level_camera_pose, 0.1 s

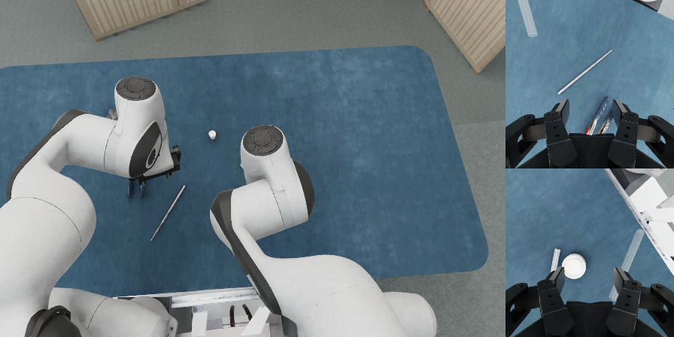R 56 965 248, 10 99 -10, -54 -4 -84, 58. L -229 967 328, -9 98 -17, -91 -15 -38, 52. Camera 1162, 1 94 34, 100 -1 0
R514741312510599490446496416058 L443742332491598483409485462052

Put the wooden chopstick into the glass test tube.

R507750305511599487435497424052 L445748336488597479402485487045
